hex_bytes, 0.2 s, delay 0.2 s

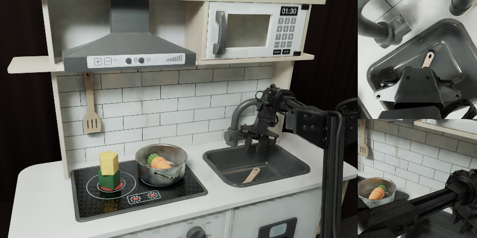R 209 364 719, -14 97 21, 97 17 -16, 20. Camera 455, 1 38 93, 100 -3 0

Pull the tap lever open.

9257F57D6871B165EB9BF
